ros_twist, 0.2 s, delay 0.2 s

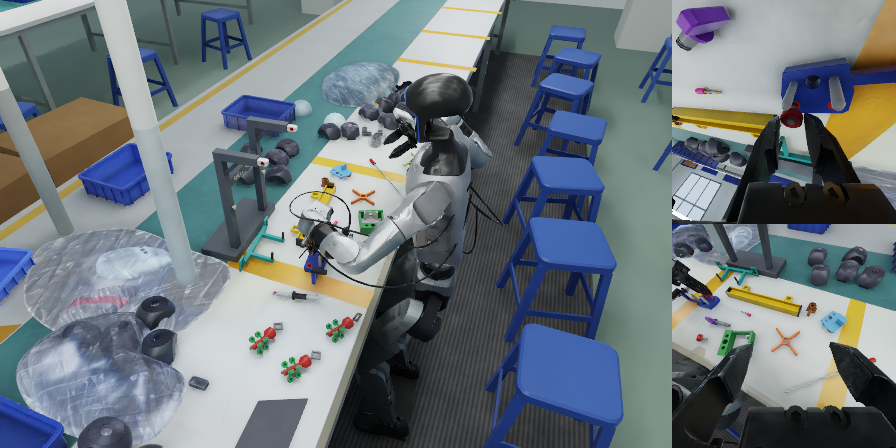R 160 -283 176, 74 32 -60, 35 -93 -6, 82. L 291 72 44, 22 -29 -93, 18 95 -25, 23. Camera -34 966 893, 22 -75 -63, -96 -28 0

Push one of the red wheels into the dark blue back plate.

right_twist: {linear: {x: 0.000, y: 0.000, z: 0.000}, angular: {x: 0.00, y: 0.00, z: 0.00}}
right_gripper: {position: 0.082}
left_twist: {linear: {x: -0.001, y: -0.002, z: -0.002}, angular: {x: 0.00, y: 0.00, z: 0.00}}
left_gripper: {position: 0.000}
